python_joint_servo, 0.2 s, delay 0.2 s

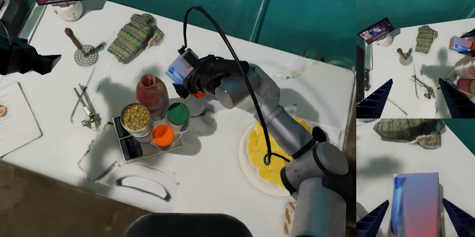R joints -57 -35 45 -73 -65 47 -104, 549 -35 25, 45 54 -71, 77 -64 0, 101. L joints -61 89 -25 -98 95 75 85, 488 301 318, 56 -26 -79, -43 -90 0, 89. Camera 183 -14 910, 23 0 -97, 0 -100 0
right.servo_j([-0.999, -0.618, 0.791, -1.275, -1.141, 0.825, -1.807])
right.gripper.move(0.101)
left.servo_j([-1.071, 1.554, -0.442, -1.707, 1.664, 1.308, 1.475])
left.gripper.move(0.089)

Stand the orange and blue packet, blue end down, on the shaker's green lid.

right.servo_j([-1.013, -0.589, 0.796, -1.226, -1.148, 0.814, -1.833])
right.gripper.move(0.103)
left.gripper.move(0.090)
